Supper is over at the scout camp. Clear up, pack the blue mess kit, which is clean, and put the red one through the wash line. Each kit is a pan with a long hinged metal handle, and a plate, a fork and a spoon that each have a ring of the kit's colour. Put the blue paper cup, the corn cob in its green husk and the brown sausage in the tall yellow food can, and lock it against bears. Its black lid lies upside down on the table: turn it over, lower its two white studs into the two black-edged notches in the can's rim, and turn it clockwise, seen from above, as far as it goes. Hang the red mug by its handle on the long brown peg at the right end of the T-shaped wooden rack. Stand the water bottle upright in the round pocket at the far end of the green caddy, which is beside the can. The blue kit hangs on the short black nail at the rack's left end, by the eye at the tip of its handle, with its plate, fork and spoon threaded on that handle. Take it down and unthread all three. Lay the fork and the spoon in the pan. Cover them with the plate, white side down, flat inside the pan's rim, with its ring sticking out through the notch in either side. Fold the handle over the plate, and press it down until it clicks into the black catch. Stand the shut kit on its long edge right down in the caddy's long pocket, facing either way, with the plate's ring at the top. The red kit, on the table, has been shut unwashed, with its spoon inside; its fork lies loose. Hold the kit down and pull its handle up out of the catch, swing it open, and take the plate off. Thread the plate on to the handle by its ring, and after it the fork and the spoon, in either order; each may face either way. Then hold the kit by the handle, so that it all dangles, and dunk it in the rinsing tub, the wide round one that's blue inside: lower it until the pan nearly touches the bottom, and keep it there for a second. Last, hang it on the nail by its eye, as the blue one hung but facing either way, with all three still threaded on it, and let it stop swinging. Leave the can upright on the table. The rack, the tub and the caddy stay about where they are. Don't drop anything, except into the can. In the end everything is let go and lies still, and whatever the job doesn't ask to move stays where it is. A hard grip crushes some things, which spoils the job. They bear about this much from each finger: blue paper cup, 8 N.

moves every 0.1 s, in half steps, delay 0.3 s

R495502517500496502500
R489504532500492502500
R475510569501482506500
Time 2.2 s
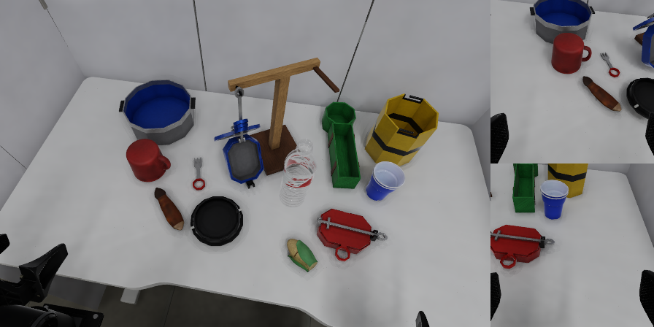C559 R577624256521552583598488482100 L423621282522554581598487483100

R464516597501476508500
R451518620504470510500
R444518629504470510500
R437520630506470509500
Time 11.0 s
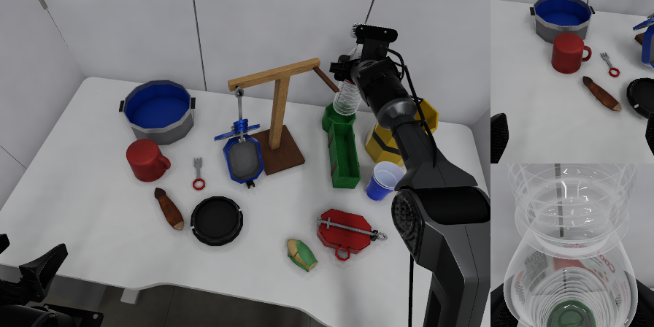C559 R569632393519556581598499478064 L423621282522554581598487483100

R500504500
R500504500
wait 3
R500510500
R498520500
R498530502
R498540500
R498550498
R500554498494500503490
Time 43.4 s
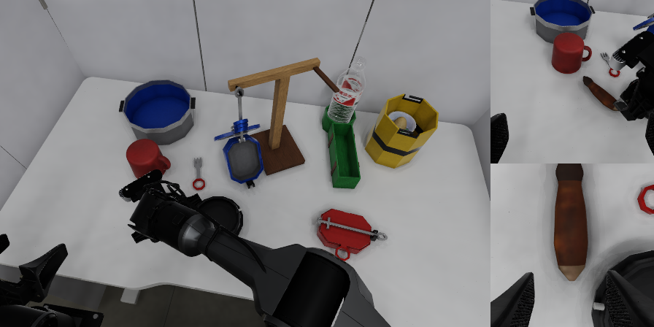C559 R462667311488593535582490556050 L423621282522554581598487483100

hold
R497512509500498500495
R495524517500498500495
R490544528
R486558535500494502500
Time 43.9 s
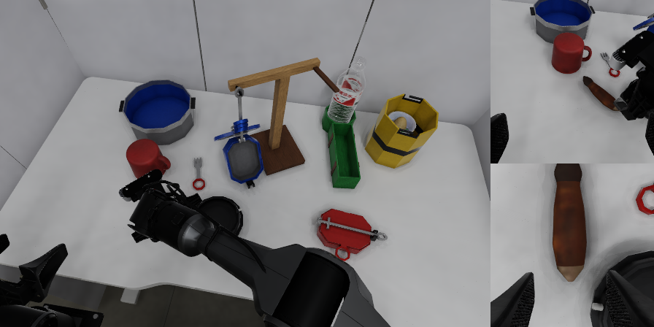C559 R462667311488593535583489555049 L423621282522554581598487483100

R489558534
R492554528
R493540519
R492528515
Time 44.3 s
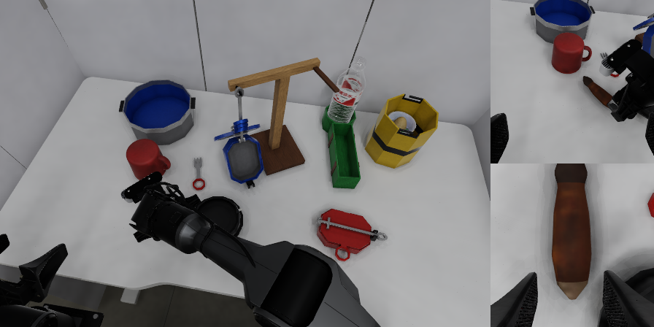C559 R460673313489593534582489556046 L423621282522554581598487483100

R494514513
R496504511
R495498509503500504495
R497496509502500502495
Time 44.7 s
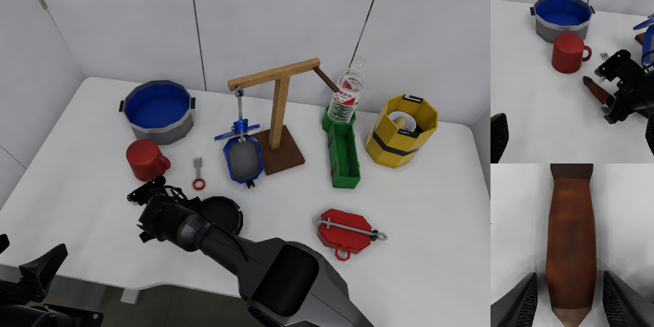C559 R460682316489593534581489557046 L423621282522554581598487483100

R497498509500500502490
R497498507500500502490
R501500504500500502490
R500500502500500502490
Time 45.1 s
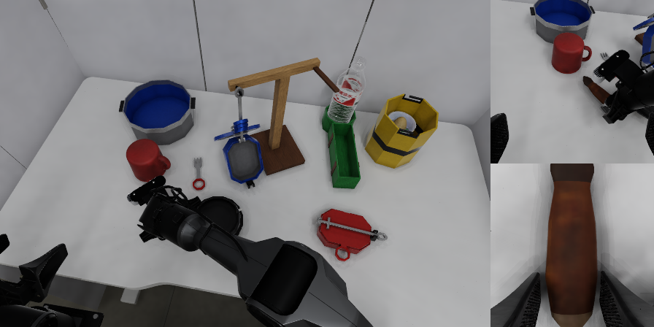C559 R460682316488593534581489558039 L423621282522554581598487483100

R500500502500500502490
R502500500500500500490
R502502498500500500495
R502502498498500500495
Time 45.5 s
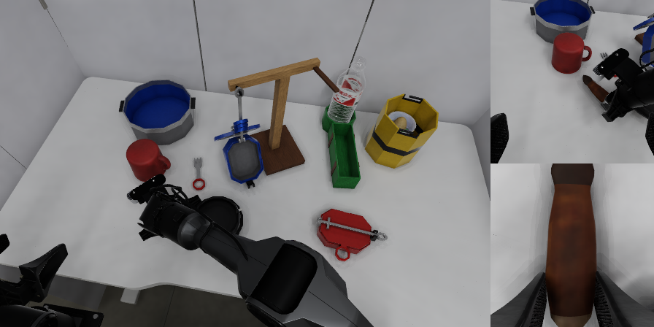C559 R459682317488593535581489557033 L423621282522554581598487483100

R502500498500500500495
R502500498500500500505
hold
hold
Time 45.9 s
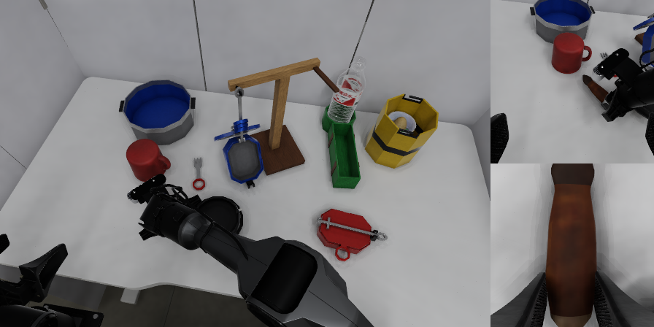C559 R459682318487593535581490557032 L423621282522554581598487483100

hold
R502482500
R502464500
R507428495499496496500 L504508513492504501460
R511398492499492496500 L510516525484508503460
R531378491503482491500 L527536552469514509460
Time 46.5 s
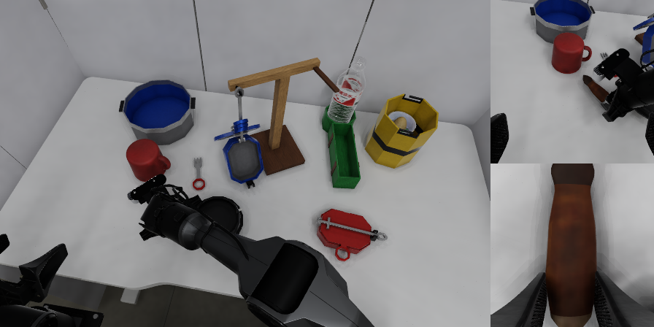C559 R460682317487593535581490557032 L423621282522554581598487483100

R551370489504476487500 L543550574457518511467
R585388496505470479500 L563562585450520516480
R612408502503468471500 L581566586448522517493
R630434515504466465500 L592564580452518518500
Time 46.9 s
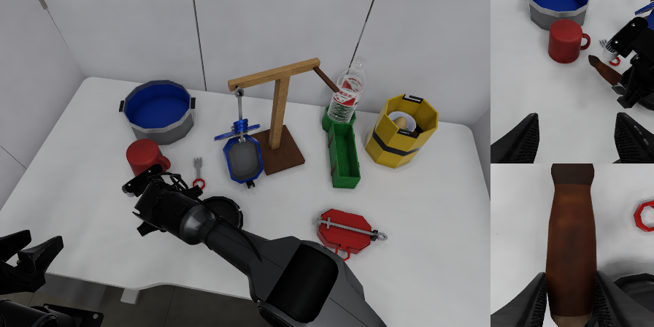C559 R463667316489593534577486562032 L424625286523564573597488480048

R638446524506466461500 L596558577459514519500
R643456531505468459500 L605558570461514519500
R644462535505468459500 L609560567463512520500
R646464536505468459500 L610562563465510520500
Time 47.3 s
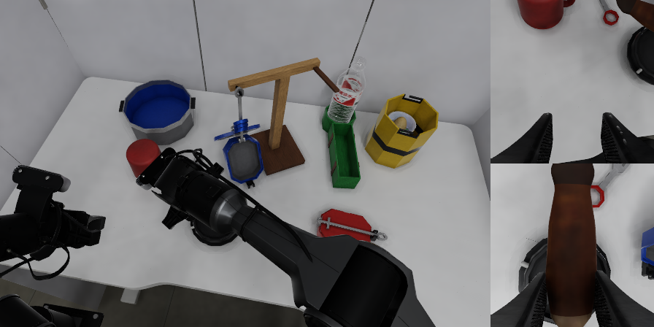C559 R480652316496594534562476575032 L437637299521587545596491472035

R644466539505468459500 L609564559465508520500
R644464539503466459500 L599558548469508519500
R643462541503466457500 L587556538469508519500
R643460541503464457500 L571548525474506514500
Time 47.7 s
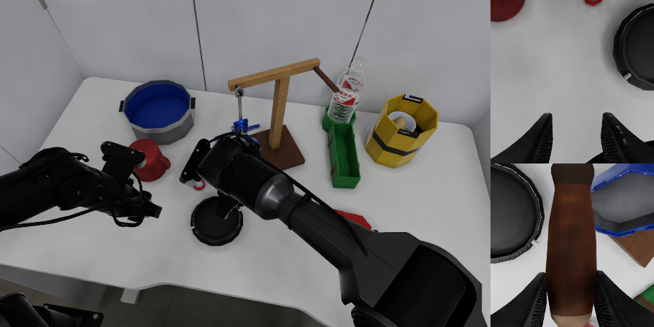C559 R503646322510593537541463583032 L454648310511597522594496467035

R641456541503464457500 L560542516476504512500
R639450542503464457500 L544530509481504509500
R633446547503462457500 L534522507485504507500
R630440549503462455500 L520510499490502504500
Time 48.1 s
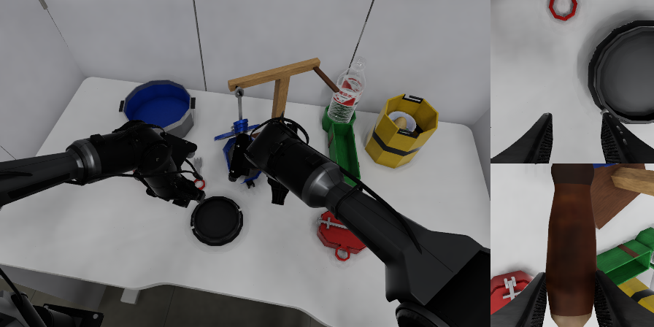C559 R527641328523589540515456588032 L467658318502600507593500464035

R628436550503462455500 L512504496494502501500
R626432552502464453500 L507500493
R625428554502464453500 L505498493
R621426559504464449500 L505498493
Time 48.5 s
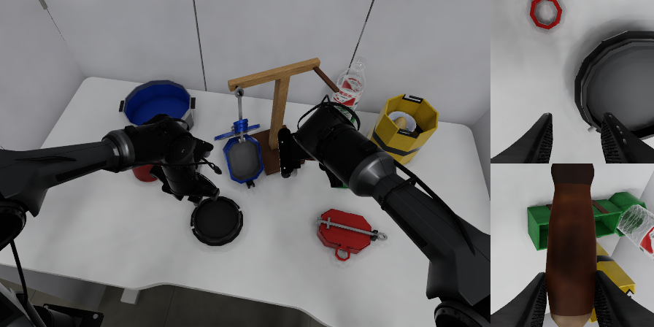C559 R549633335534582546487456589032 L472662320499600501593501463035

R618420565504464449500 L505498493
R618420574503466447500 L505498495
R616426578503466445500 L504500497
R611456585497466444500
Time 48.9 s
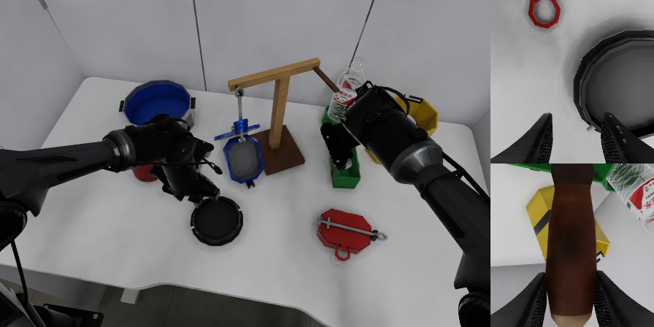C559 R570624343544573552460464584032 L472662320499600500593501463035

R606482590493466444500
R589514584490470453500
R574534577489472461500
R548554555491478473500
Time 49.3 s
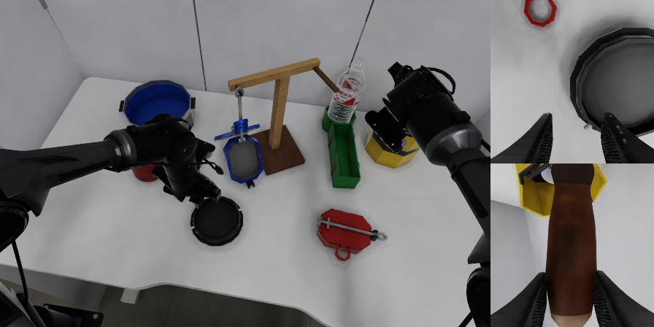C559 R590615354552559561437479574032 L473662319499600499593501462035

R528566536493484481500
R509574515496490488500
R498582500499494494500
R495580495
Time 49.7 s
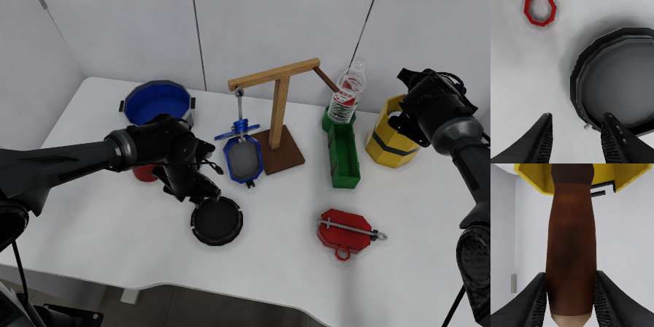C559 R601623364554553565424497565032 L473662319499600499593501462035

R497572496
R498554502
R499540504
R501522504
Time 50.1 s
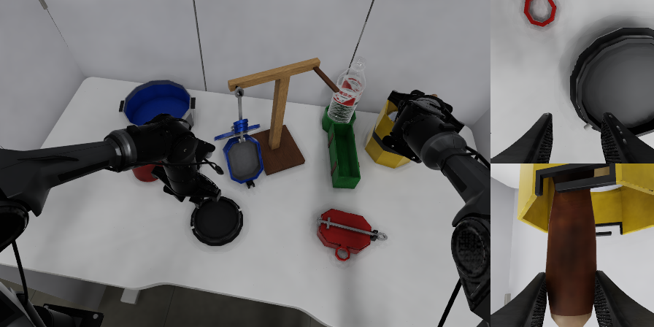C559 R602636364554553566422501563032 L473662319499600499593501462035

R501512504
R501506504
R501504504
R501504504
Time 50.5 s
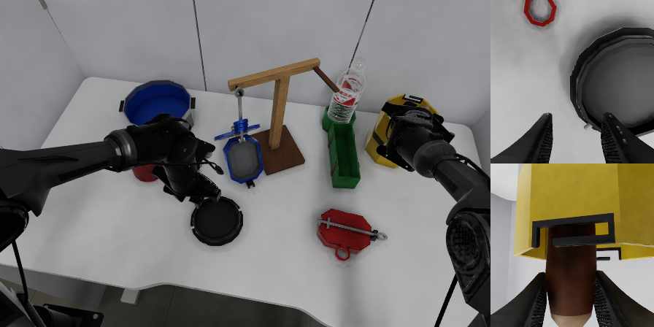C559 R601642364553552567422500562032 L473662319499600499593501462035

R501504504
R501502504
hold
R500496502
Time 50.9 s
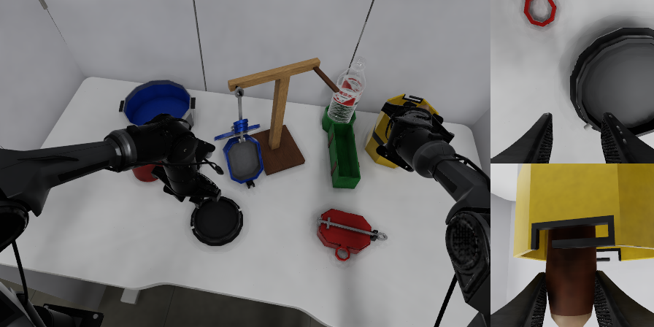C559 R601642364553552567421500562033 L473662319499600499593501462035

R500496502
R500496502
hold
hold
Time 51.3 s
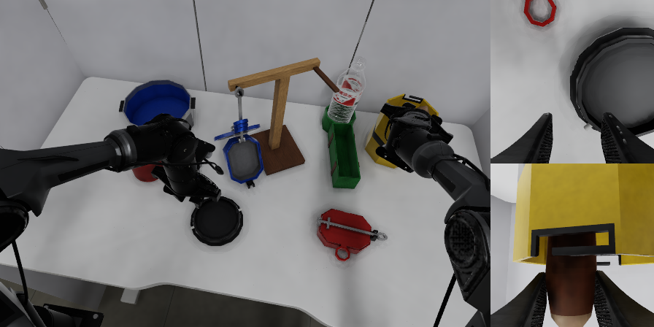C559 R601643364553552567421501562033 L473662319499600499593501462035

hold
R500498502500502500516 L502512500
R500498500500502500516 L502524502
R500500500500502500509 L506546501502500502500
R501502496 L506562501
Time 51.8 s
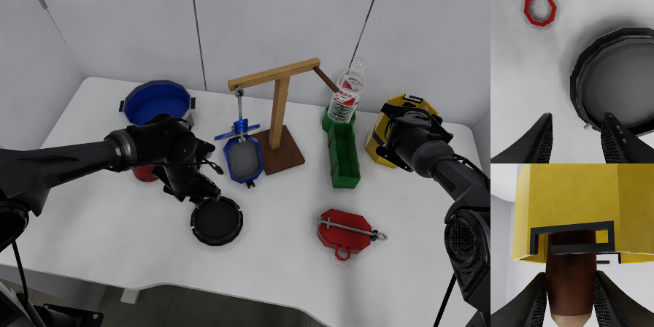C559 R601643364553552567421501562035 L473662319499600499593501462035

R502502498 L504564501
R502502498 L500560502
L499544504
L498534502
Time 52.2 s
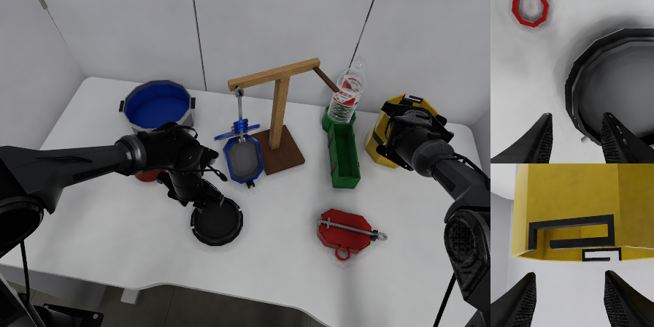C559 R601642364553552567422500562048 L474668319498600498592501462035

L496520503
L496512501
L496506501502500502465
L494506501502500502465
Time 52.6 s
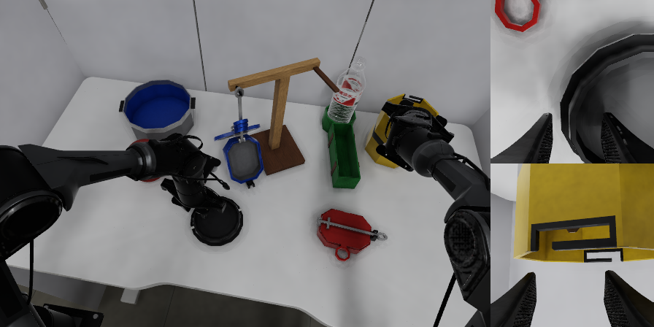C559 R602642364554552566422500563048 L474675319498600498592501462035

L494506501502500502480
L494504499502500502495
L496504501502500500495
L496504499500500500495
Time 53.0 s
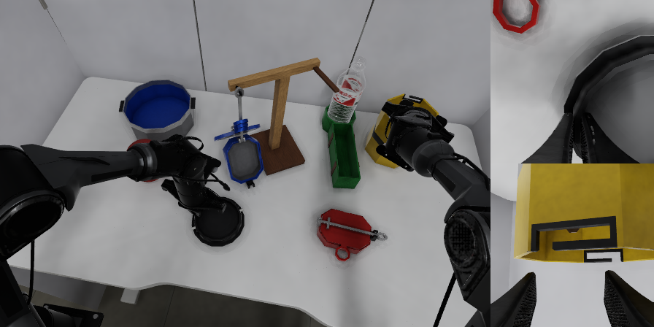C559 R602642364554552566422500563048 L474676319498600499592501462006

L496504499
L498502498
hold
hold
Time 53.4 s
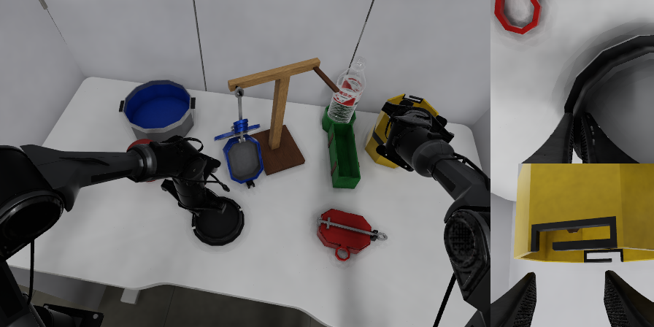C559 R602642364554552566422500563048 L474676319498600500592502462005

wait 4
R493492493503506506500 L498484498
R488482488506512511500 L498466498
R477474473510524521500 L500442498504502497496
R470462464511532527500 L504420501509504494496
R461466450512542536500 L514414500521512482496
R454476441510548545500 L522420496532518474496
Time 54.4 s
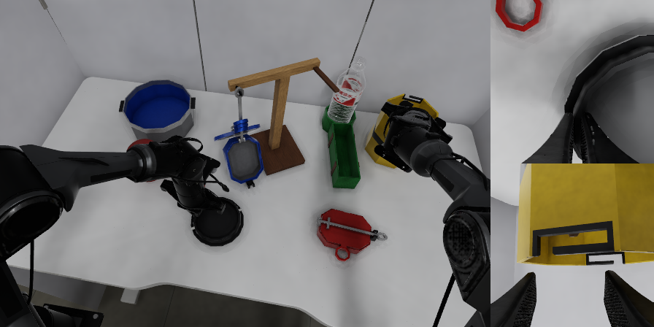C559 R601643363555554564425497566048 L473675319497600499592502462005

R448494430509552553500 L528418487545528464496
R441506427508554558500 L537412490555532454496
R437514425506554560500 L543404489560536447496
R433520426504554560500 L545400488564538447496
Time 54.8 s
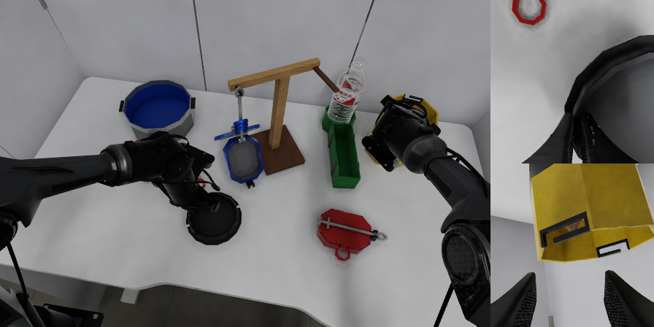C559 R595639355558562553444482581048 L473665316505600508590499457005

R429520429504554560500 L546396486564538447496
R426520431502556560500 L546392484564538445496
R422518434502556559500 L545388480564538445496
R420516434502558559500 L545384476566538444496
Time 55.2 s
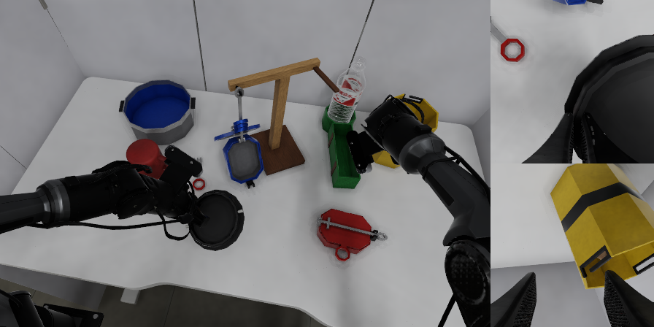C559 R585642343549578538480468593048 L476654313532589532579494439005

R416510437501558557500 L544380472563534443496
R416508437499560557500 L543378468563534443496
R417504439497560557500 L539380467560532445496
R417500441495560556500 L533384468557530450496
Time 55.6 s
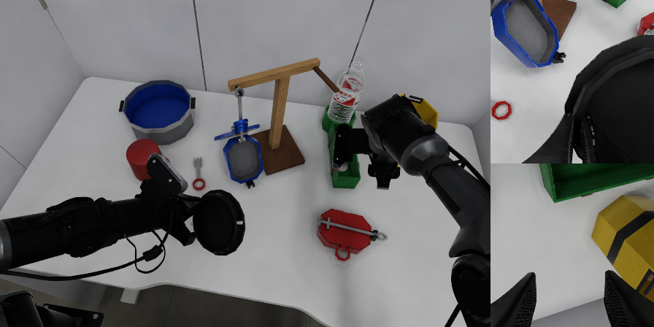C559 R572645333532591525520468592048 L481642308560564547563497423005

R419492442493560556500 L528396471548524458496
R420488444493560554500 L522406476540520463496
R422480446491562554500 L515422483531514468496
R422476448491562554500 L512432488524510474496
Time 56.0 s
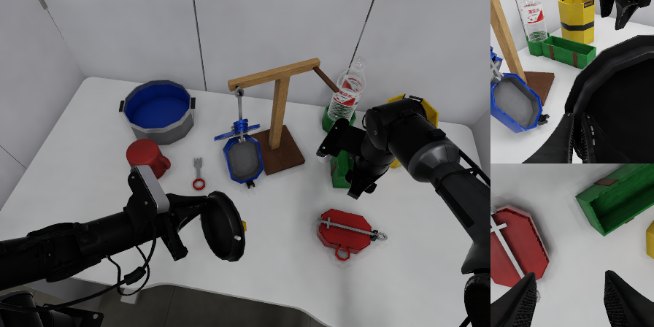C559 R560645324510598517557481580048 L486630303581533549549507413005

R425470450487560555500 L509448494517506481496
R427466451485560555500 L508458499510502486496
R432460455483560556500 L506466501506502489496
R432456455481560554500 L505470503505502491496
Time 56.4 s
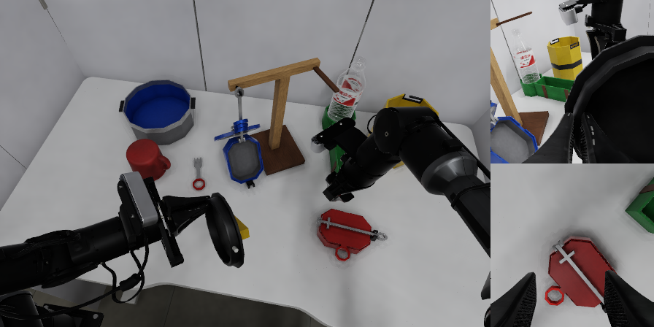C559 R547642316486598513582505557048 L488622300588517545543514411005

R436452456479558554500 L505470503504500489496
R438450456477558555500 L506468501504500489496
R440448457473556557500 L505470503505500491496
R442446457471554558500 L504478501503500493496
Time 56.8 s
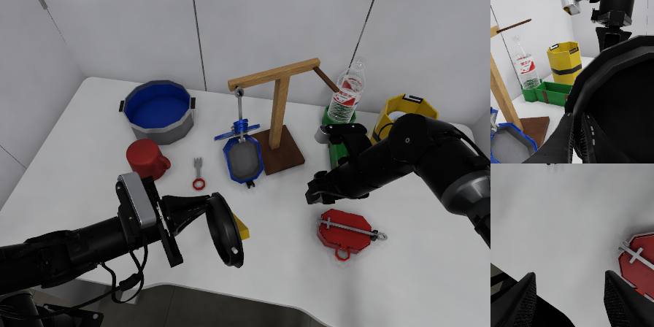C559 R535635309461591513590535526048 L488621300588515545543516411005

R444444459469552558500 L504482501503500493496
R446444458469550558500 L502486500
R448444458467548556500 L502492500
R452446457465546557500
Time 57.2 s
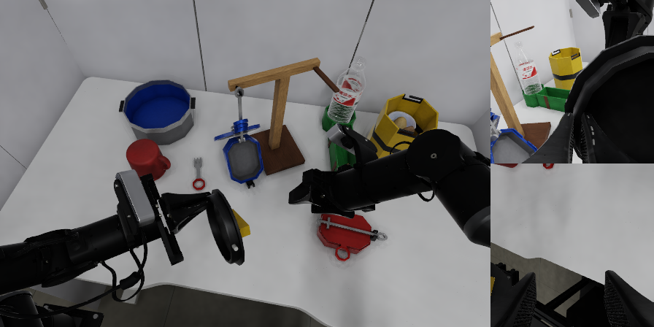C559 R525627302439578515578562493048 L488619300588512545543516411005

R459454460468542552500
R464462464469538548500
R473474470474532537500
R477480473477526530500
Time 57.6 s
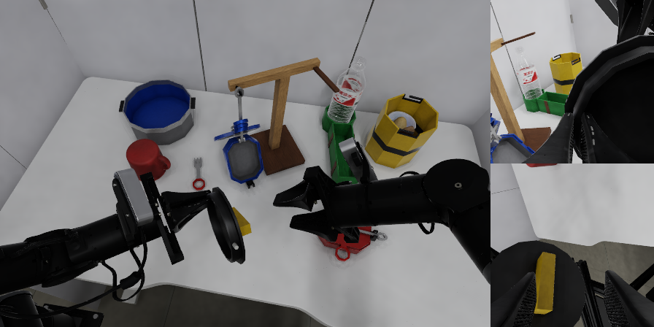C559 R517618294422560519550578463048 L488618300588510545544515411005

R485488480484520523500
R489492486487516516500
R495498493491512510500
R500500498495508505500
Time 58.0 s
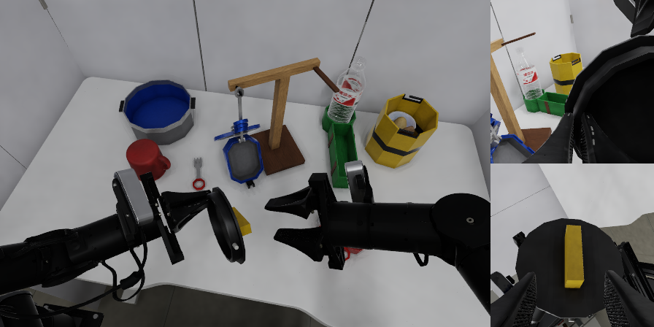C559 R512613288415546525527579445048 L488618300588510546544516411005

hold
hold
hold
R490510502500502502492
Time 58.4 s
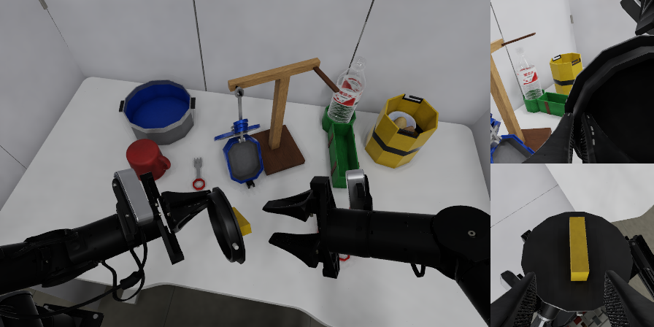C559 R511612287414543527520578441048 L488618300588510546544516411005

R479518506501500504492
R461532511501498506500
R448544519499496508500
R446544519499496506500
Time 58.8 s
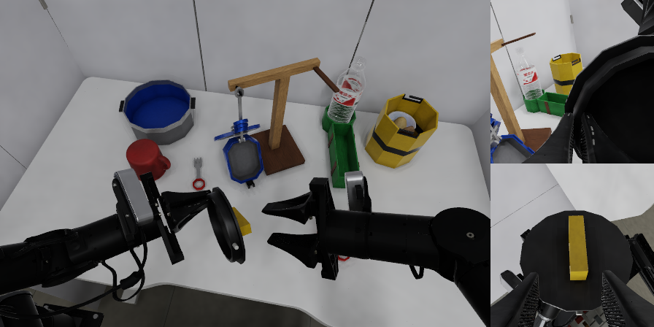C559 R510613287413542527519578441042 L488618300588510546544516411005

R450536518
R462526514
R471520511
R483514509
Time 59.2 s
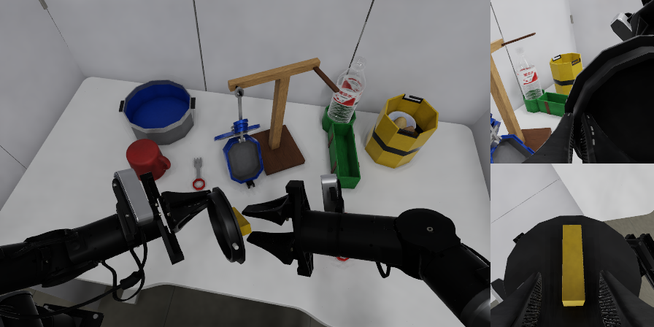C559 R502618289411539525517579441040 L488618300588510546544516411005

R491508506
R497506505
R499504504
R498504502500500500460
